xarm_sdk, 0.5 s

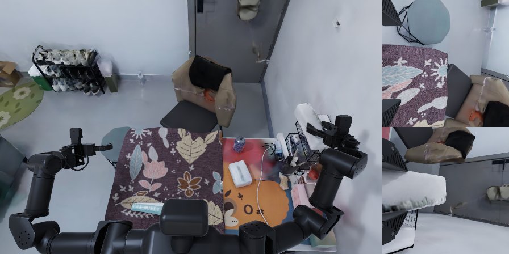R 560 -621 398, 84 10 -54, 15 -99 4, 66. L 492 453 261, 60 -22 -77, -7 -97 22, 108. Camera -80 -40 1321, 55 3 -83, 3 -100 -1
right.set_servo_cartesian([559.9, -620.9, 398.2, 175.5, -57.3, 12.2])
right.set_gripper_position(519)
left.set_servo_cartesian([492.0, 452.9, 261.3, 163.7, -37.0, 5.9])
left.set_gripper_position(850)

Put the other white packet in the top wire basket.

right.set_servo_cartesian([566.1, -653.7, 402.4, 178.5, -57.2, 4.9])
right.set_gripper_position(343)
left.set_servo_cartesian([492.0, 452.6, 261.1, 163.7, -37.0, 5.9])
